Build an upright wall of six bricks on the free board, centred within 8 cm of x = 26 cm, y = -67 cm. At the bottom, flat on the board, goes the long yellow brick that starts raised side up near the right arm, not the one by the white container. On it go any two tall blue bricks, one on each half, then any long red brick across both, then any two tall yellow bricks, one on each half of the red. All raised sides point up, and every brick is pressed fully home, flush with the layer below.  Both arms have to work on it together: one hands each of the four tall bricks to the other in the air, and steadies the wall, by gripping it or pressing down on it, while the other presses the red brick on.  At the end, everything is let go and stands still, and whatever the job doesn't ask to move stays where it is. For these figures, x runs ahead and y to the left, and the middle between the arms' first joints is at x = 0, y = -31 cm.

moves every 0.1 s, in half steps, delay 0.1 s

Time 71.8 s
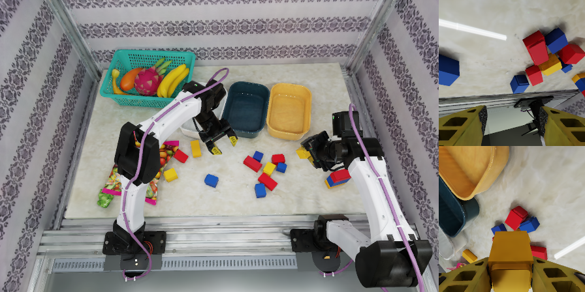C561 R573697354480590539548544424031 L498706357542588476588467533046

R646502448450544460490 L357526481559614529500
R613516454455530472490 L358522482551620530500
R586522460460522482490 L358518482544622532500
R551528465467510490490 L358518482534624534500
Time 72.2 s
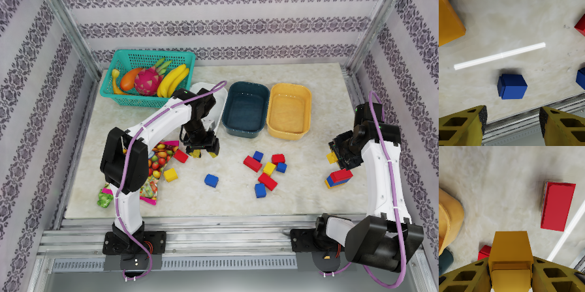C561 R593700350501598522534520408031 L480711354521596482594475475046

R528528466473504495490 L359518480527624536500
R513516472481500497490 L369516481520616535500
R509512471484500500490 L378514483514606533500
R506512474484500500490 L401510490509582526500
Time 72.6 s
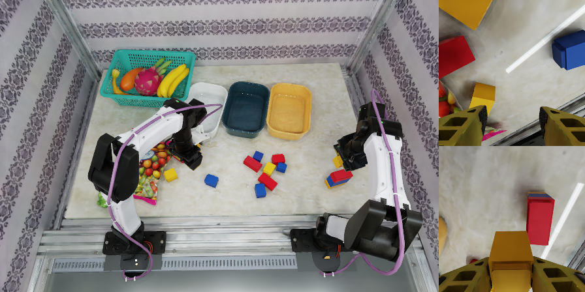C561 R596702349503599515532514406031 L464715350499599484569489428046

R505510473486500501490 L420506495507562522500
R504510474486500501490 L445500503507542516500
R504508474487500500490 L459498505508526512500
R504508474487500500490 L469494505508516509500
